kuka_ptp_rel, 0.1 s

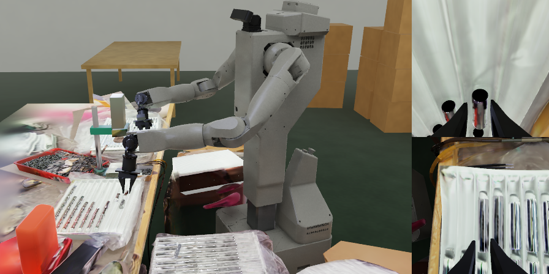R joints -19 -49 25 90 -1 -29 75, 566 -290 84, 7 55 -83, 96 -27 -10, 15. L joints 53 23 -62 -58 -47 14 77, 744 182 25, 18 19 -96, -94 32 -11, 23. Camera 950 1770 840, -31 -89 -34, -94 33 0

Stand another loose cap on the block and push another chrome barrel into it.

R: PTP_REL {A1 0.04, A2 0.14, A3 0.17, A4 -0.29, A5 0.12, A6 0.16, A7 -0.10}
R: GRIP(14.6)
L: PTP_REL {A1 0.01, A2 0.02, A3 -0.02, A4 0.21, A5 -0.07, A6 -0.13, A7 -0.22}
L: GRIP(22.0)
